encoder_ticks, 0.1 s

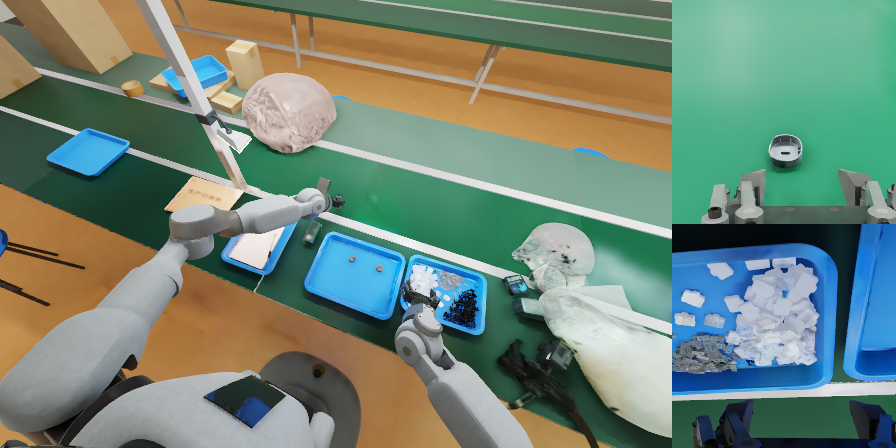R joints -28 28 -39 122 -86 16 -60, 495 -236 132, 71 0 -71, 1 100 0, 69. L joints 6 -63 55 -52 -96 23 -26, 770 182 25, 67 -4 -74, -5 -100 0, 54. Camera 171 -101 922, 46 23 -86, 42 -91 -2
1725,2372,1609,3434,1073,2226,1367,69,2117,1329,2677,1459,957,2306,1747,54

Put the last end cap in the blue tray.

1725,2372,1609,3434,1073,2226,1367,70,2111,1320,2681,1485,957,2308,1761,54
